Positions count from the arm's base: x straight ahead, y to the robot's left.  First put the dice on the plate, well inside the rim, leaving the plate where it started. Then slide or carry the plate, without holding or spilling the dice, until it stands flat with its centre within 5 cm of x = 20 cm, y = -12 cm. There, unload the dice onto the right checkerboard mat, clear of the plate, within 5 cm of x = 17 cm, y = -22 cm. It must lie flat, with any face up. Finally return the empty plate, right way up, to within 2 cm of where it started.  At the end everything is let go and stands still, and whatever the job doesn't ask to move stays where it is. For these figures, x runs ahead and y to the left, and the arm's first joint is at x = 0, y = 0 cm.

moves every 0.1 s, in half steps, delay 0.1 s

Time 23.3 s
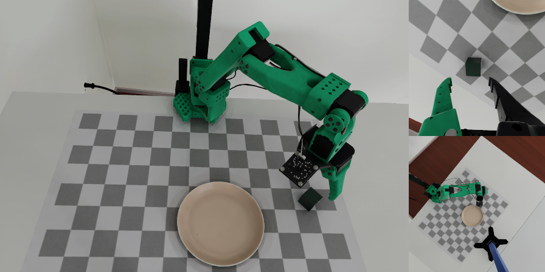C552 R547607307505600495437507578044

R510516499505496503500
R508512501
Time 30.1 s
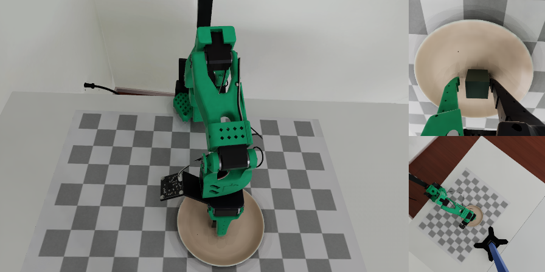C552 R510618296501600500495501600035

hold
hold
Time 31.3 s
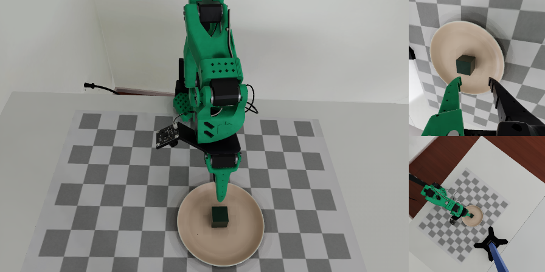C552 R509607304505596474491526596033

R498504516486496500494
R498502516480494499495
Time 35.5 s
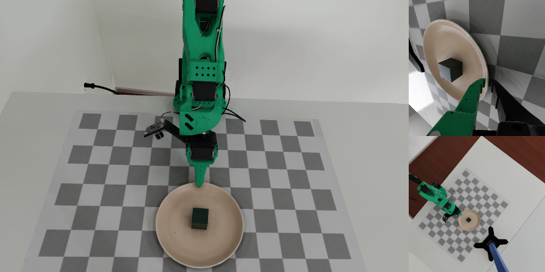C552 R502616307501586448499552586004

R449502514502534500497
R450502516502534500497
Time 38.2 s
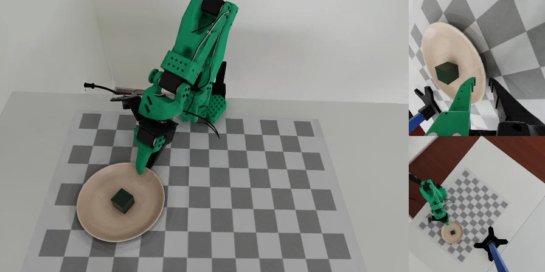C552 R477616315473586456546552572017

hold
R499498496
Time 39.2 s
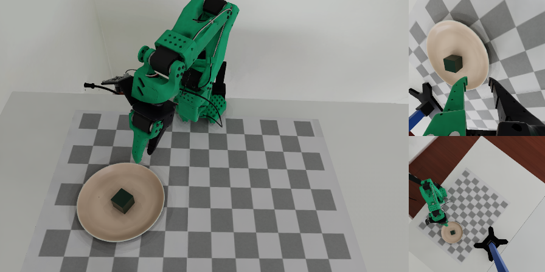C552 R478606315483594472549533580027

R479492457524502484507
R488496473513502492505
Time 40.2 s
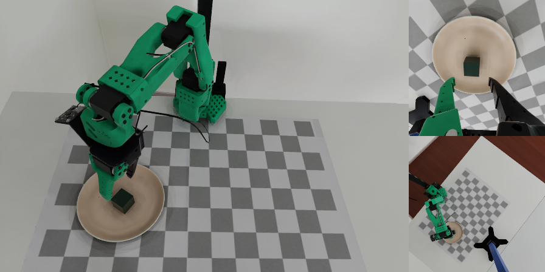C552 R472606304499600497552503585041

R496510488506500497500
R497506490
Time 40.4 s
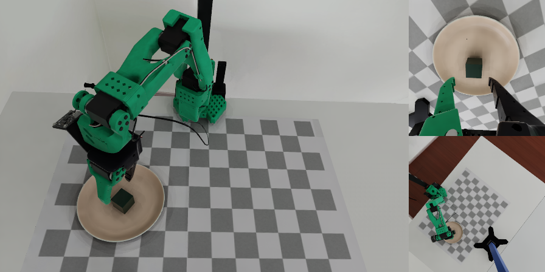C552 R472607303500600498552501586041

R499502496
hold
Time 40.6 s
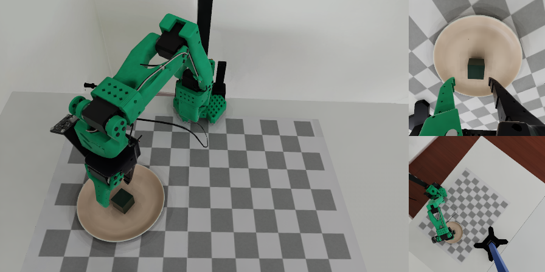C552 R471608302501600500552500586041

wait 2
R504516497500502500500
R506528499500504500500
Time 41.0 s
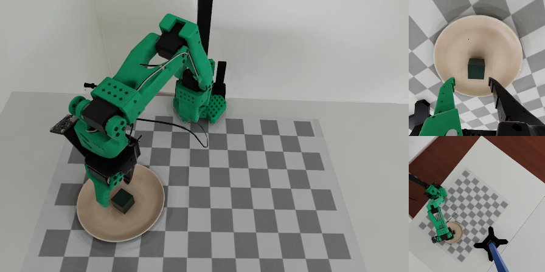C552 R471608302500600499552500585041

R505524503
R502520502
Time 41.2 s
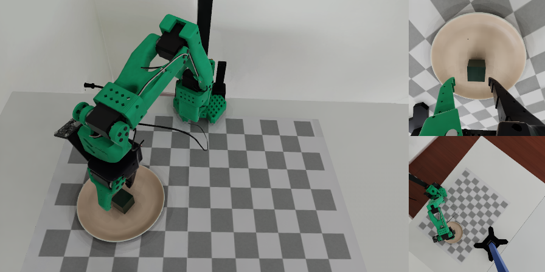C552 R472611302500600500553500585041

R502520500
R502520502
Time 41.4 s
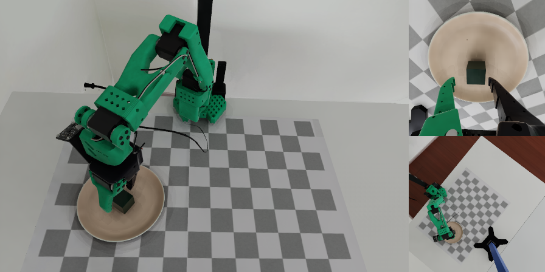C552 R472612302500600499553500585041

R502512500
R502512502
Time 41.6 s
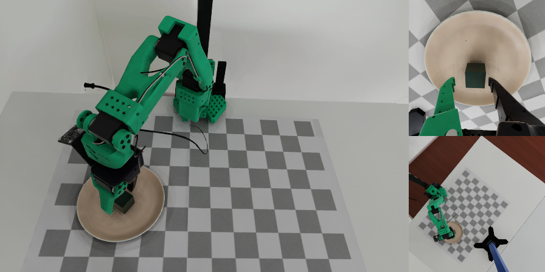C552 R472614302500600500553500585041

R500516502
R500516500
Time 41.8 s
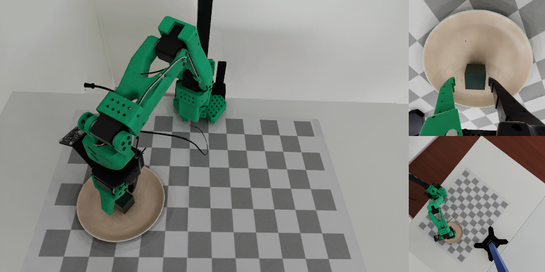C552 R472615302500600499553500585041

R502516500
R500510502
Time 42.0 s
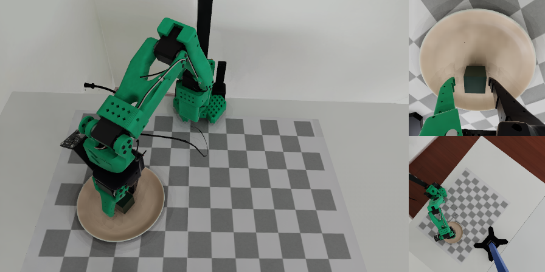C552 R472616302500600500553500585041

R500506502500502500460
R500502500500502500460
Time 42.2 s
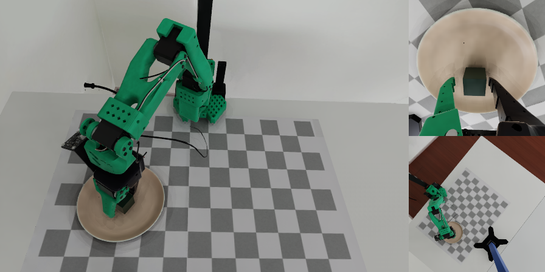C552 R472617302501600500553500585035

R502502500500500500471
R500502500500500500477
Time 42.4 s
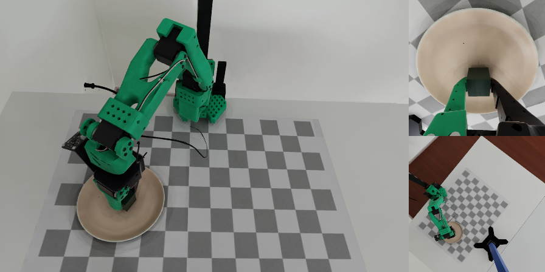C552 R472617302500600500553500585024

R500502500500500500477
R500500500500500500477
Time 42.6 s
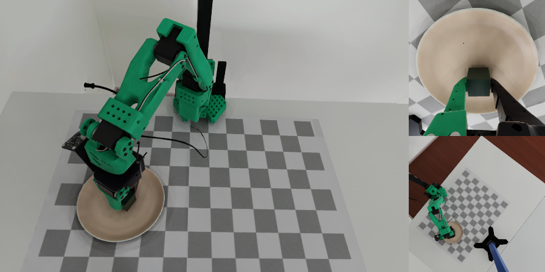C552 R472617302500600500553500585024

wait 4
R492474503498504500490
R482448505498508502490
R459452512494518503490
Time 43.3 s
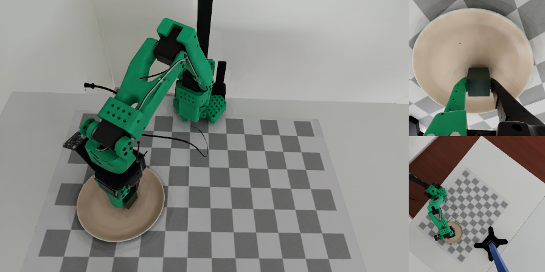C552 R472616303502600502554497584024

R438464519493526505490
R450476519496520503490
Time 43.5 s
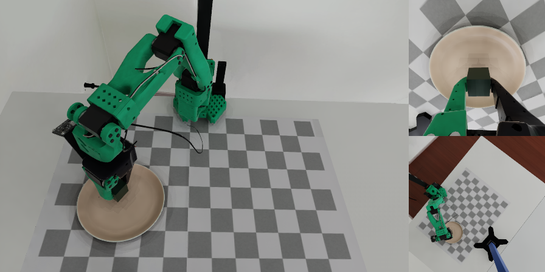C552 R469612304501600500558499582024

R448486518497520505490
R439498525496524503490
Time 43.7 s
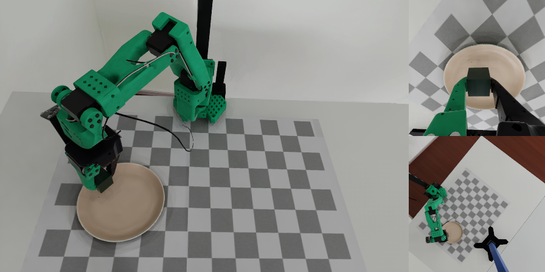C552 R462609306499600498567502574024

R439500525496524503490
R452510519500516500490
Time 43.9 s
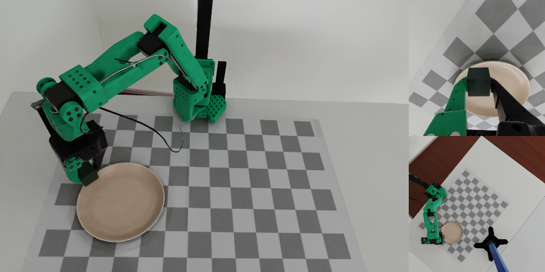C552 R455609309498600497574503567024

R464520515500510500490
R472520514502508500490
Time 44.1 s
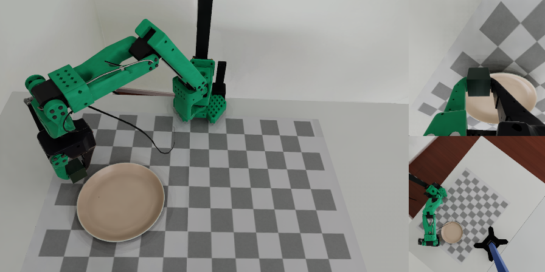C552 R451611311498600498578503563024

R475514510500506500490
R485508506
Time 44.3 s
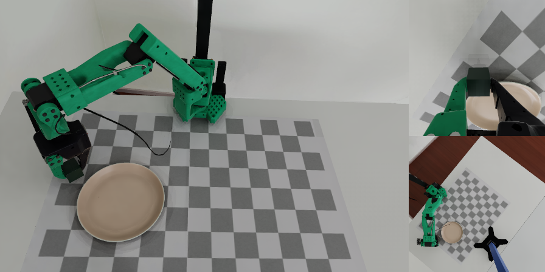C552 R449613312499600499580502560024

R492508501500500500490
R494512501
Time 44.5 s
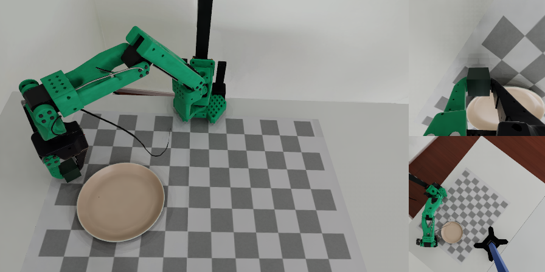C552 R448614312499600499581501559024

R494514503
R494512501
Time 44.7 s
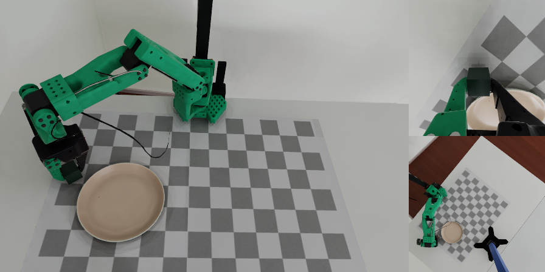C552 R448616312501600500581500559024

R496512501500500500490
R496514501
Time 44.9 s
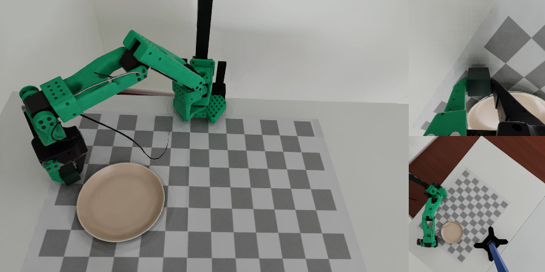C552 R447617312499600499581501559024

R496510503502500498490
R496502503
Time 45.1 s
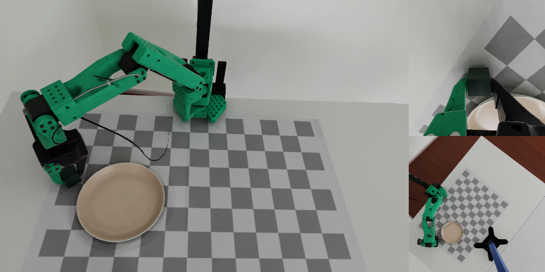C552 R447618312500600499581501559024

hold
R499502504
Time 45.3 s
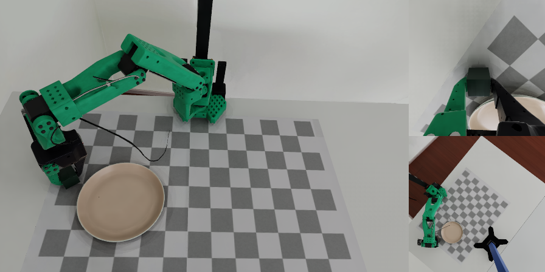C552 R446618311499600499581502559024

R499502504
R499502504
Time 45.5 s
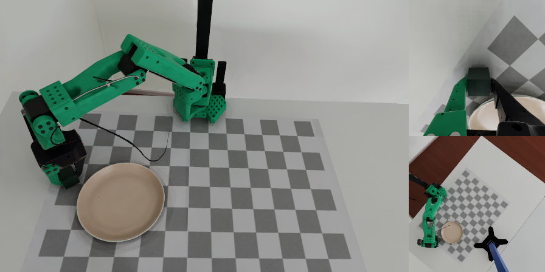C552 R446618311499600499581502559024

R501504504
hold
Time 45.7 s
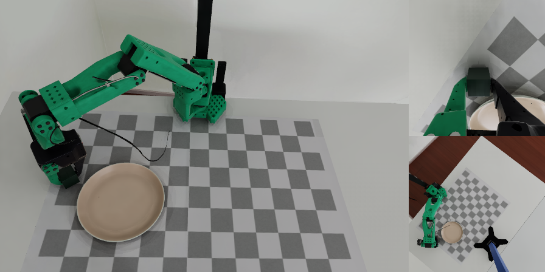C552 R446618312499600499581501559024

hold
R500500500500500500517
R500502500500500500517
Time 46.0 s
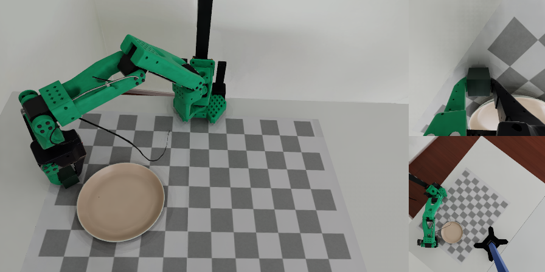C552 R446618312499600499581501559024

R500500500500500500514
R498496498
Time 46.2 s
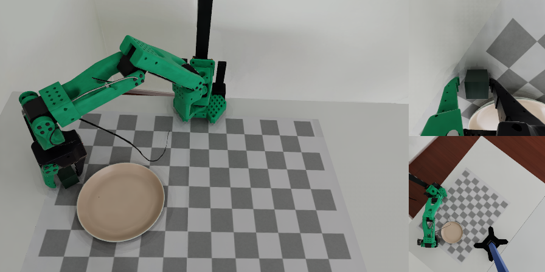C552 R446619312500600500581500559037

R498496498
R500496498
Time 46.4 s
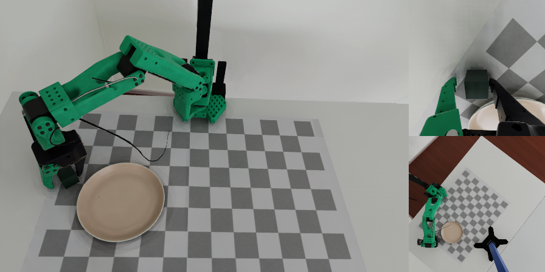C552 R446619312500600500581500559039

R500496498
R502478502
R507458505498500502500
R518442499490494514500
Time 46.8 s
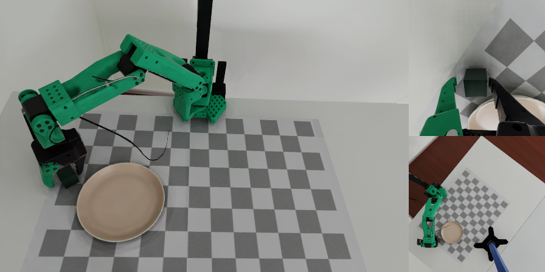C552 R447617312500600499581500559039

R532440495483490523500
R553464502481486523495
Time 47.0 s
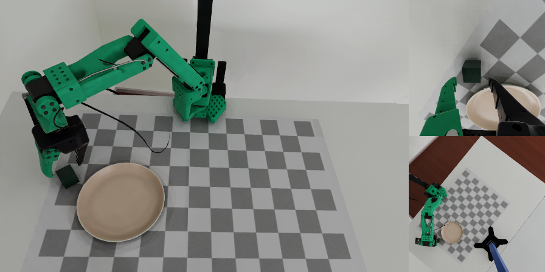C552 R449610313494600495580507560039

R570492508483482521495
R550504509491488509500
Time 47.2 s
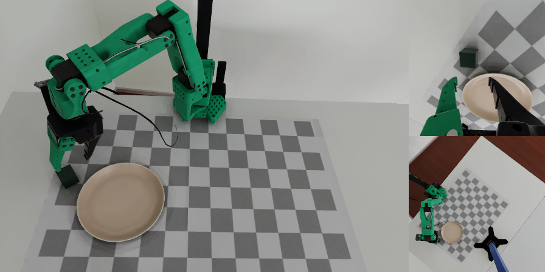C552 R454607313486598487576519563037

R548502507491486509500
R560496507482482517500
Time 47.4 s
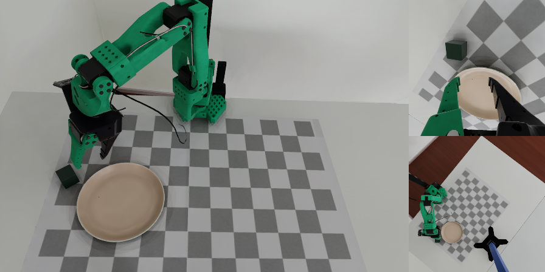C552 R459607314483597484572523565035

R566498510482478517493
R558502510486478512493
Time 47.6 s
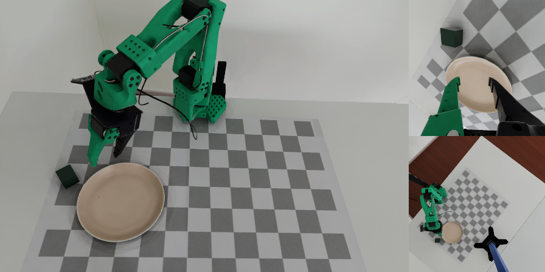C552 R466607315478594476565533568034

R537502505489484508495
R531504502491486507495
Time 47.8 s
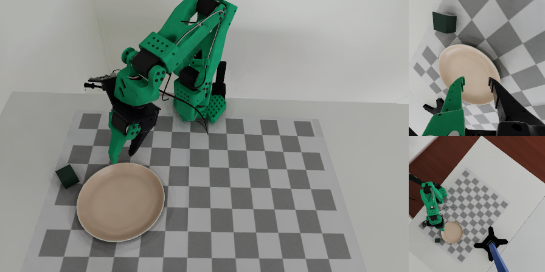C552 R470607316476593471560537570029

R531504502489486508500
R527502502491488507500
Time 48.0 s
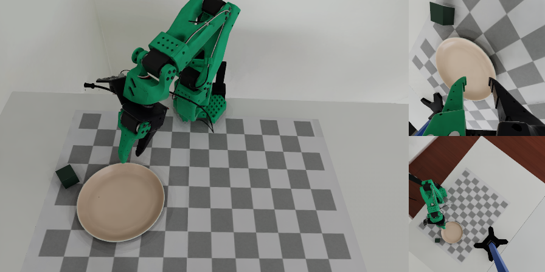C552 R474607316475591466555542572026

R522502501493490505500
R514502500494494503500
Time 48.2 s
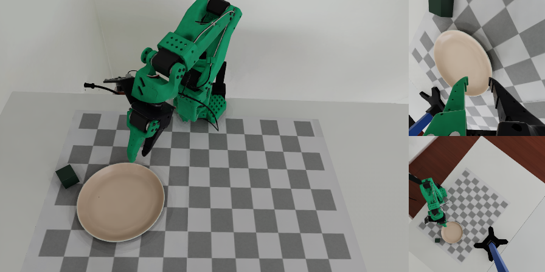C552 R476607317475589462551546573025

R508506501496496503500
R508508499496496503500
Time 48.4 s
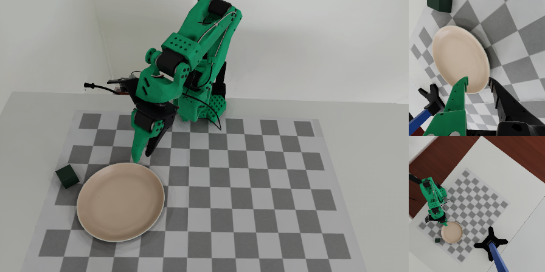C552 R477608317475589461550546573025

R510510499496494503500
R510510499494494503500
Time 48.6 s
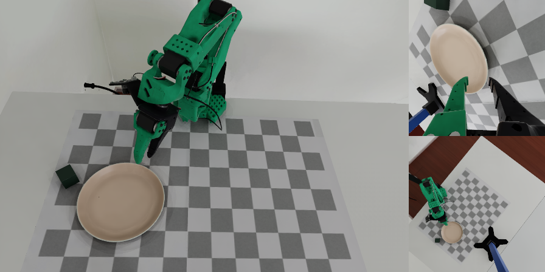C552 R478609317475588460548547574025

R510510499494494503500
R508504497
